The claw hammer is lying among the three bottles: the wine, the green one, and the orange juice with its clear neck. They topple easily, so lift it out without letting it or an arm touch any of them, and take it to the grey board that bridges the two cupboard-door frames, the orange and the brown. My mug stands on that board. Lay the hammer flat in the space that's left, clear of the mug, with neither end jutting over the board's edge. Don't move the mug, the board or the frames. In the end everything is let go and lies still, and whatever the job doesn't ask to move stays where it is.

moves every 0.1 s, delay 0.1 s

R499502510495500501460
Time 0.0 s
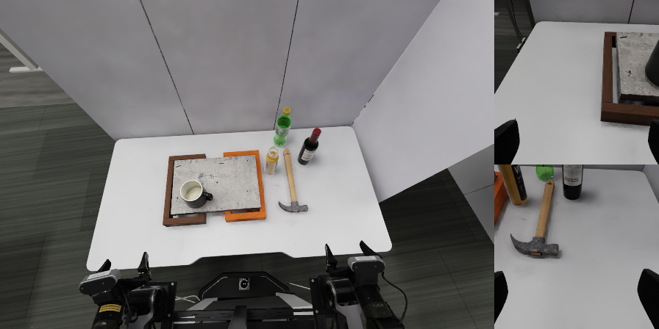C564 R569680268494552585600498508100 L407677258482553583598504519099

R497505521491499501460
R493509538485499502460
R491511550482499501474
R486517562480500501487
R480521569480501501500
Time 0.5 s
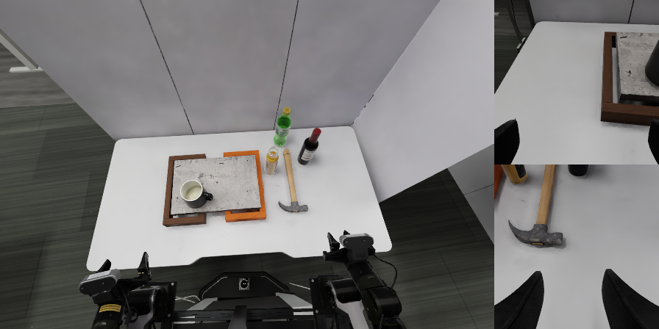C564 R566686279492569572599501510043 L407677258482553583598504519099

R477527572482501500500
R475531572484502500500
R472535570486501500500
R470538568487502499500
R473539560490502499500
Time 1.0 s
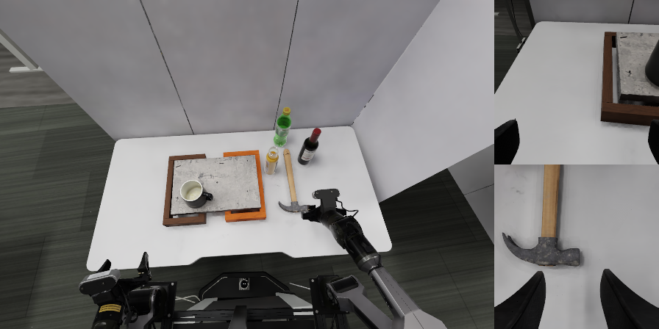C564 R555701305494588548600502508041 L407677258482553583598504519099

R476537553492502499500
R481532542495502499500
R485528534496501499500
R490521524
R494516518
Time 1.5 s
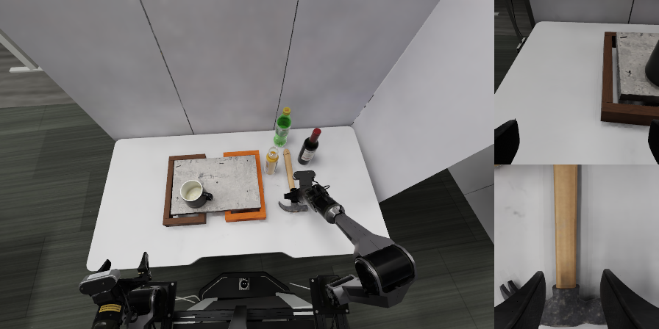C564 R547717322498593536600501504041 L407677258482553583598504519099

R496508512
R498502508
R498498506
R499498506
R499498506
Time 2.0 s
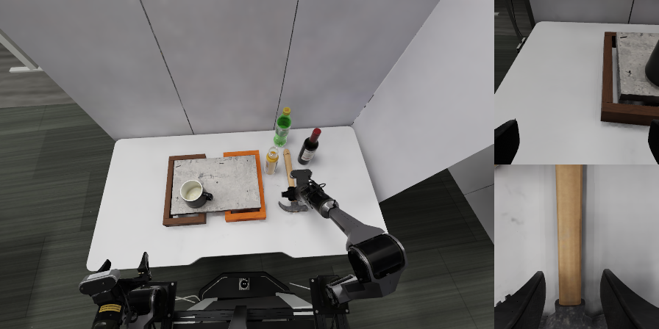C564 R545720324498594535600501504041 L407677258482553583598504519099

R499498506
R499498504
R500499503
hold
hold
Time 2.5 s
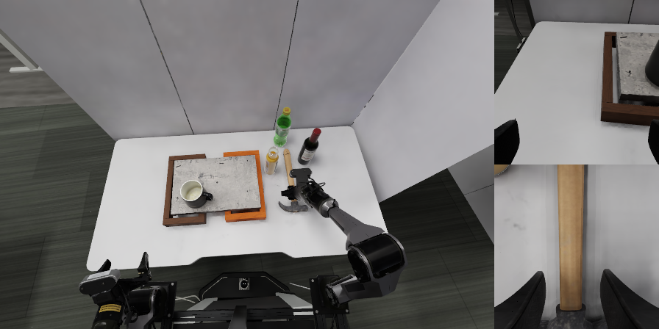C564 R545720325498593536600501505041 L407677258482553583598504519099

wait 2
R499509503
R499518507499501500500
R499516506
R500516506
R500514507
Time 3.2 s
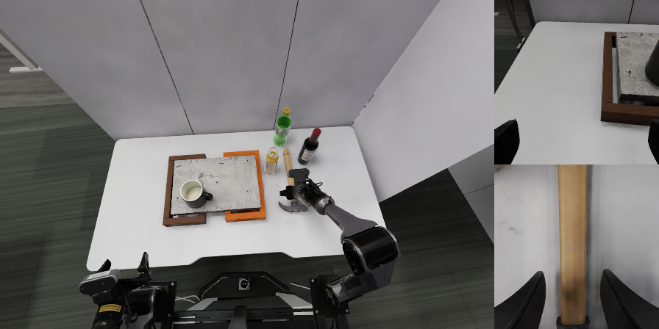C564 R544724327498593535600500505041 L407677258482553583598504519099

R500515507
R501513506
R501510505
R502508505
R502508504
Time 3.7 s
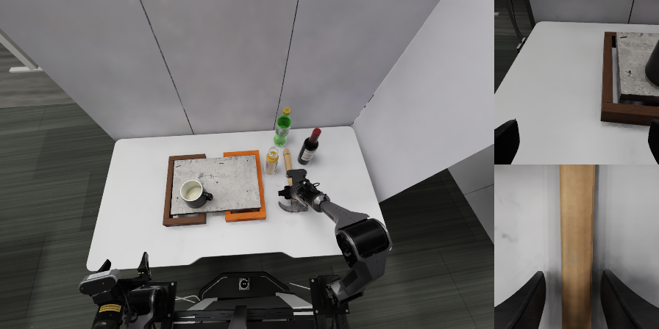C564 R544730329498593535600500505041 L407677258482553583598504519099

R502508504
R502506503
R503504503
R503504502
R503503502
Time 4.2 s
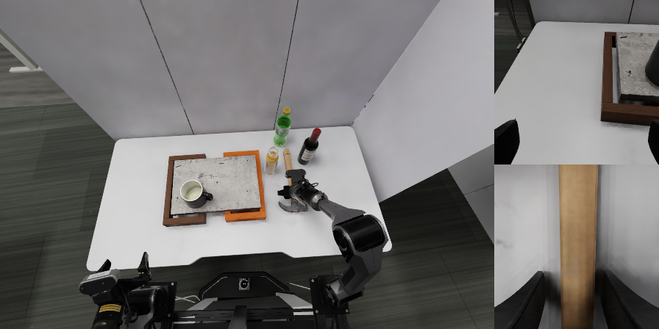C564 R544733330498593536600500505041 L407677258482553583598504519099

R502501501
R503501500
R503501499
R503501499
R503502499
R502501499
R502501499
R502501499
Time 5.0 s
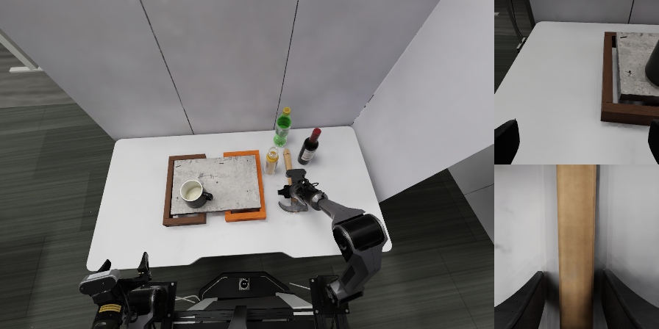C564 R544733331498593536600501505041 L407677258482553583598504519099

R501501499
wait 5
R501501499500500499495
R501501499500500499495
R500501499499500499493
R500501498499500500493
R500501498499500500493
R499501498499500500493
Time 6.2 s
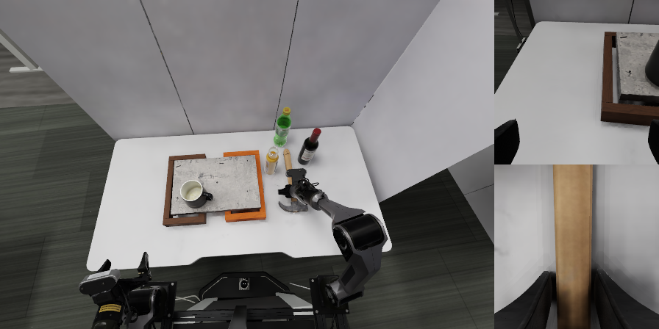C564 R544733331498593537600500504032 L407677258482553583598504519099

R500501498499500500493
R500501498499500500493
R500501499500500500493
R500500499500500500495
R500500499500500500495
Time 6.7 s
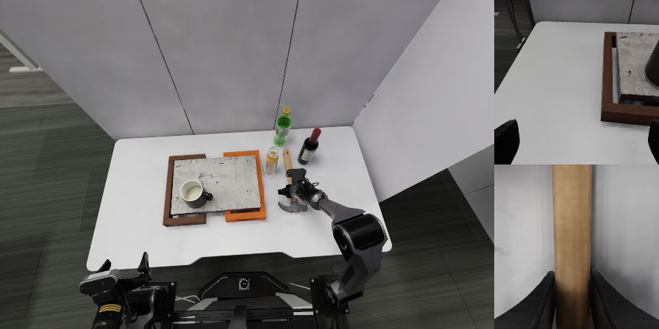C564 R544733331498593537600500504024 L407677258482553583598504519099

R500501499500500500507
hold
hold
R501501498
R501501498
hold
hold
R501501498
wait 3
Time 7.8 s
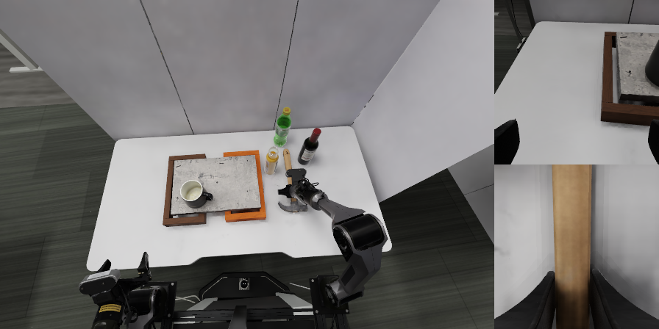C564 R544733331498593537600501504024 L407677258482553583598504519099

R500494497499500500490
R500487496
R500479489
R501471484500499500490
R502465475501498500490
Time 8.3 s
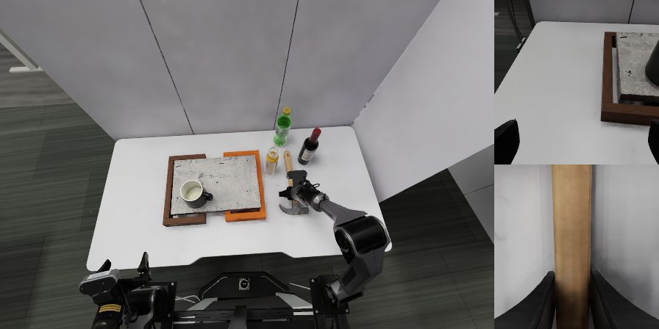C564 R545732328499594534600500505024 L407677258482553583598504519099

R500460471502497500490
R500458465503495500490
R500456461505494501490
R501457458505492502490
R501458456505491502490
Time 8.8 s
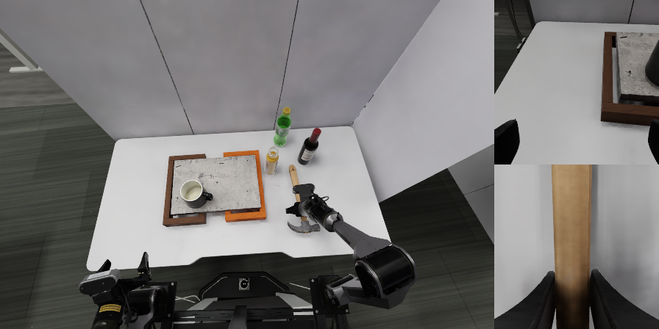C564 R551723306503597525599495510024 L407677258482553583598504519099

R493455461505486505490
R484451466505482507490
R469452485506477508490
R457455500507474508490
R446458520509472508490
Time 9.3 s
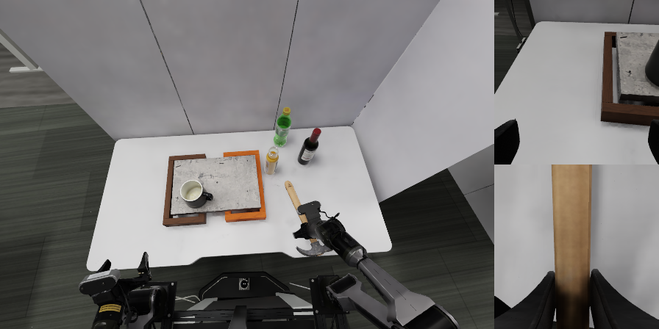C564 R551713287497598521596497527024 L407677258482553583598504519099

R438457534511472509490
R433459545511474509490
R432462549510477509490
R433466552509480509490
R434467554509482509490
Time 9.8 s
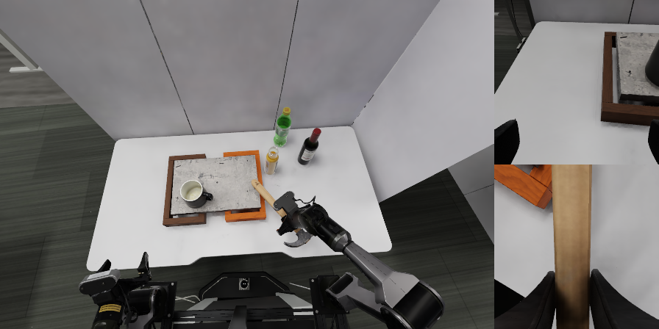C564 R529705294484597518578501562024 L407677258482553583598504519099

R435469555509483509490
R435470556509484509490
R434472555509483509490
R433473553509483509490
R432473551510482510490
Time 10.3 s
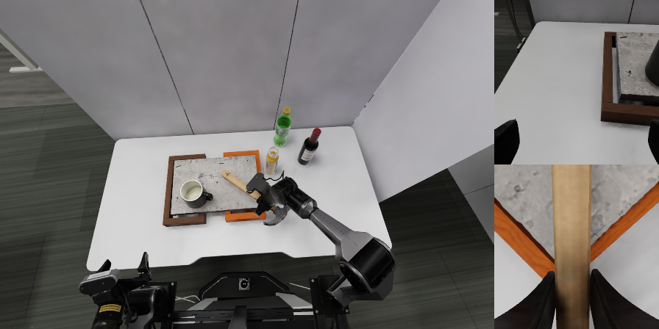C564 R506704311478597513562504579024 L407677258482553583598504519099

R431473549510481511490
R434472545511481513490
R437472542511482513490
R445473535511484513490
R450474530511486513490
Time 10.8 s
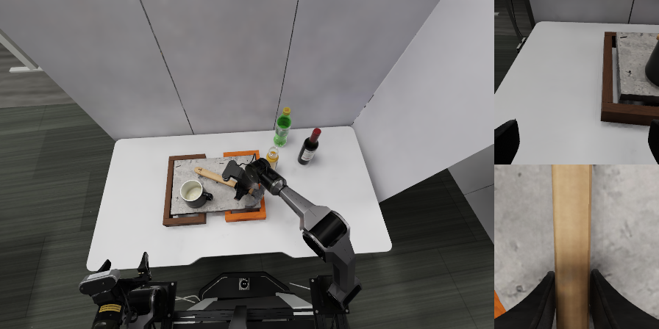C564 R484709325470595508540505591024 L407677258482553583598504519099

R462476523511490512490
R470476518510493512490
R477471515510496511490
R479464515510499511490
R481462515510500511490
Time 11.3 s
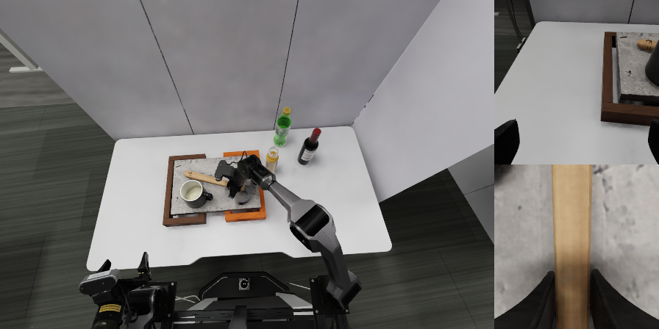C564 R477714328466594504528506596024 L407677258482553583598504519099

R482462515510501511490
R482462515510501511490
R482462514509501511490
R485465512508501509490
R490471508506500507490
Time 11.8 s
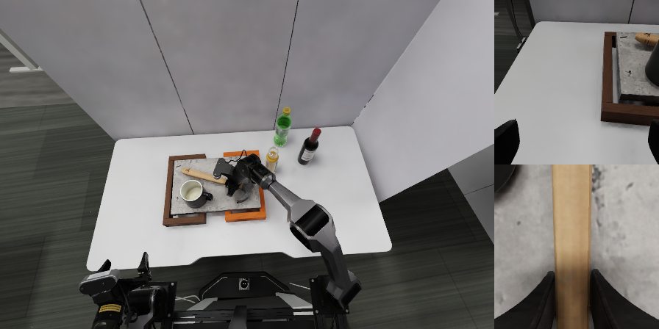C564 R474711330462592508529504596024 L407677258482553583598504519099

R495481504504500504490
R498491502
hold
hold
R501502500
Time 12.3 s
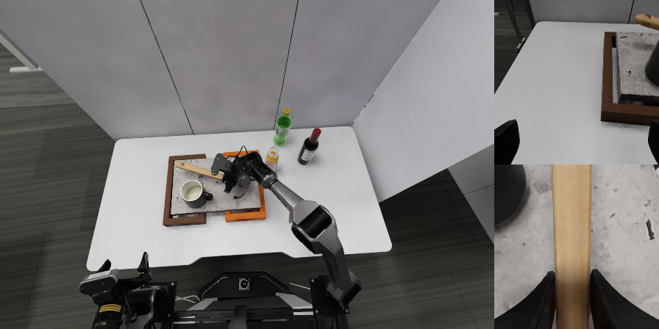C564 R472705332457589512528501596024 L407677258482553583598504519099

R501502500
R500505502500500498490
R500508504499499497490
R500513506499499495490
R501518506498499494490
R502523505497499493490
R502524504497499493490
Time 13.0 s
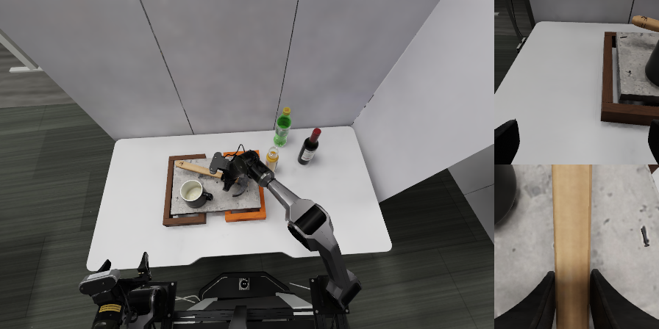C564 R471706334458590512527499596024 L407677258482553583598504519099

R502521502497499494490
R503519501498500496490
R503515500498500497490
R503513500
R503512500
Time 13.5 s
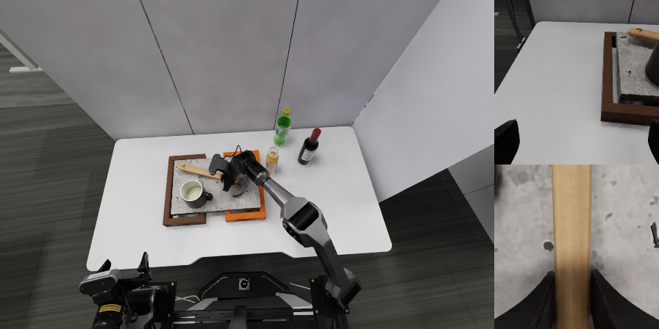C564 R470713336463592510526500597024 L407677258482553583598504519099

R503511500
R503510500
R503510500
R503510500
R503510500
R503510500
R502510500
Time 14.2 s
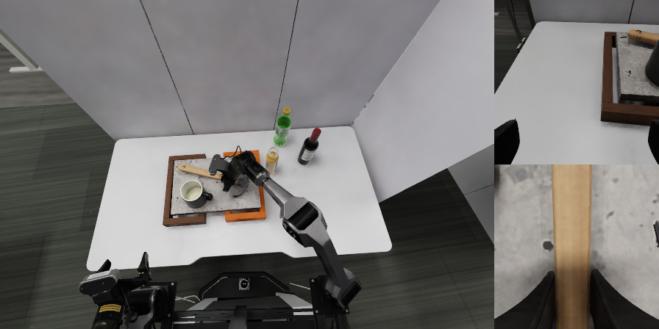C564 R471714336463592510526500596024 L407677258482553583598504519099

R502509500
R502509500
R502508500
R502507500
R502506500
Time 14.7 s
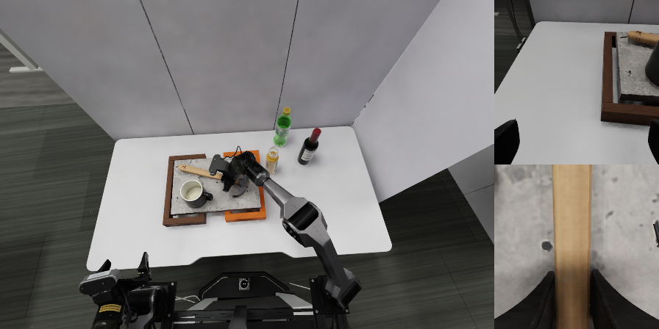C564 R470714336463592510527500596024 L407677258482553583598504519099

R502506499
R502505499
R502504499
R502504499
R501503499
R501503499
R501503499
R501503499
R501503499
R501503499
R501503499
R501502499
R500502499
R500502499
R500502499
R501502499
R501501499500500499519
R501501499500500499519
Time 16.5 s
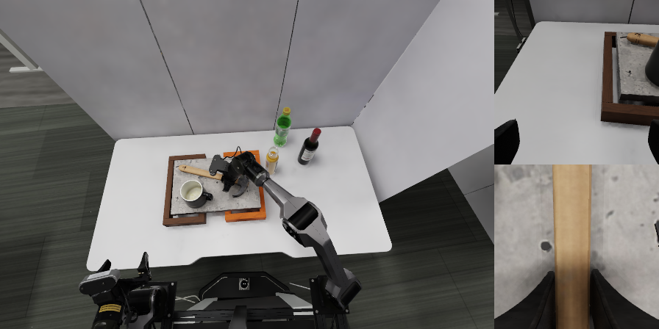C564 R470715336463592510527500596024 L407677258482553583598504519099

R502500499500500499513
R502499496
R503494496
R505489495
R507475494
R510462493
R511443493
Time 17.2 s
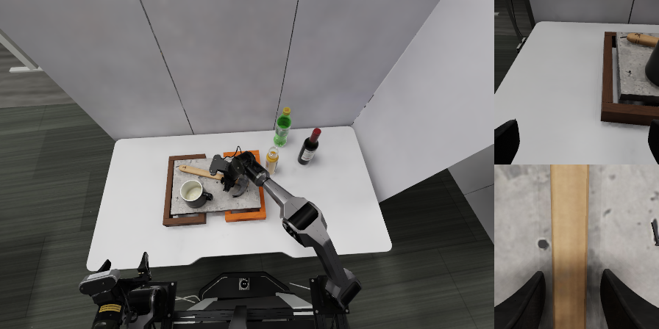C564 R471714336464592511526499596042 L407677258482553583598504519099

R512429493503502504500
R510442496503502505500
R507462497502502504500
R504480498
R502487497
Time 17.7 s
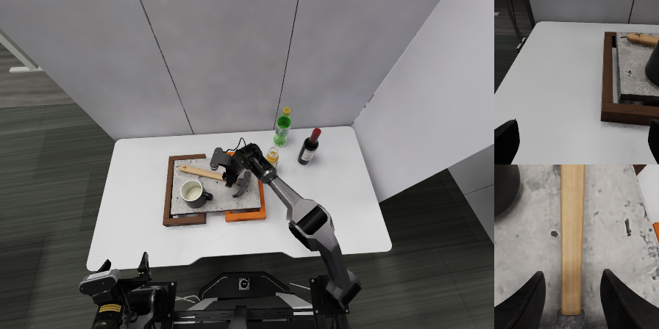C564 R474698335463592512525497597042 L407677258482553583598504519099

R502488497
R502487497
R501488498
R500490498
R500494499
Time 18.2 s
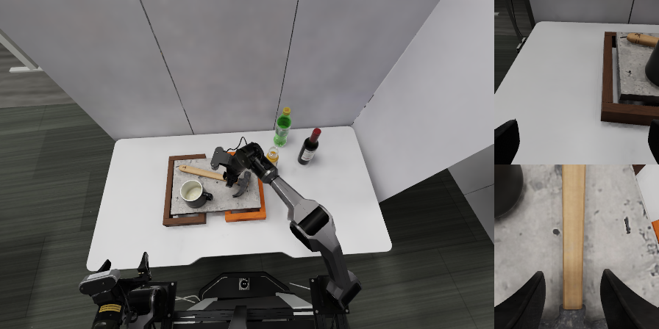C564 R475696334462592512526498597042 L407677258482553583598504519099

R500497500
hold
hold
hold
hold
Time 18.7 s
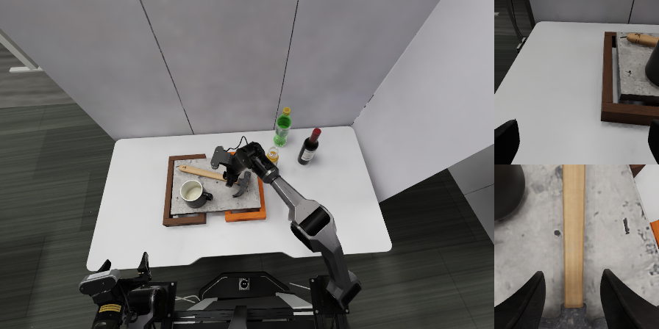C564 R475695334462592512526498596042 L407677258482553583598504519099

hold
hold
hold
hold
hold
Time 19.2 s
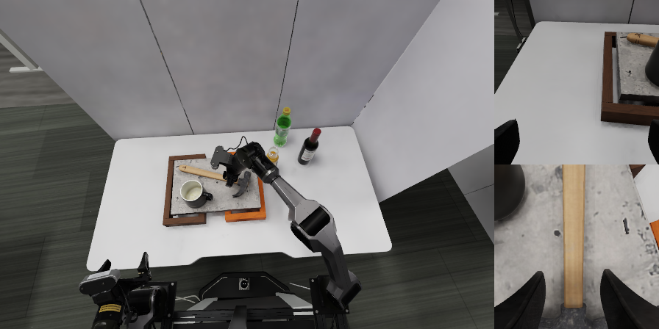C564 R475695334462592512526498596042 L407677258482553583598504519099

hold
hold
hold
hold
